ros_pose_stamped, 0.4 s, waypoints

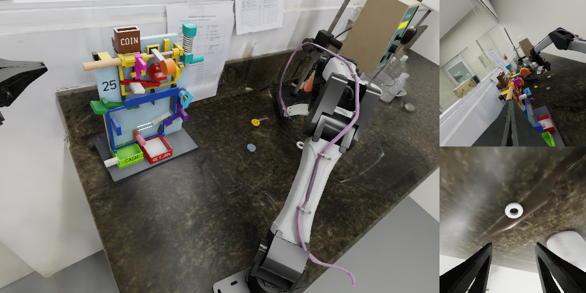R 318 -618 78, -17 -25 -95, 77 -63 3, 54. L 363 76 343, 23 -96 14, -83 -27 -48, 0. Camera -34 6 597, 54 -41 -74, -41 -89 20
right_pose: {position: {x: 0.3180, y: -0.6179, z: 0.0780}, orientation: {x: 0.894, y: 0.421, z: -0.130, w: 0.077}}
right_gripper: {position: 0.0542}
left_pose: {position: {x: 0.3635, y: 0.0757, z: 0.3431}, orientation: {x: 0.397, y: -0.523, z: 0.690, w: 0.304}}
left_gripper: {position: 0.0000}

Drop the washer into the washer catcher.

right_pose: {position: {x: 0.3269, y: -0.6100, z: 0.0593}, orientation: {x: 0.893, y: 0.433, z: -0.117, w: 0.047}}
right_gripper: {position: 0.0536}
left_pose: {position: {x: 0.3633, y: 0.0756, z: 0.3433}, orientation: {x: 0.396, y: -0.523, z: 0.691, w: 0.304}}
